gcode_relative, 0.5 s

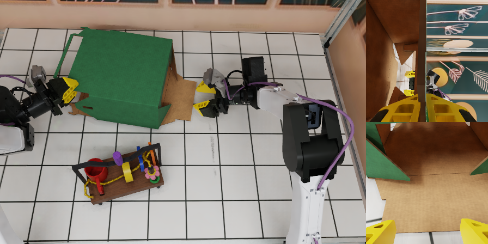R 479 -104 45, 16 89 -42, 98 -19 -3, 57. L 472 244 124, 58 -81 0, 1 0 100, 3. Camera 1 -4 859, 44 -5 -90, -3 -100 5

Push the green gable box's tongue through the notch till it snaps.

T1 G91 G1 X4.5 Y-14.7 Z3.9 A-1.1 B-0.1 C0.2 S56.8
T2 G91 G1 X0.0 Y0.0 Z0.0 A0.0 B0.0 C0.0 S0.0
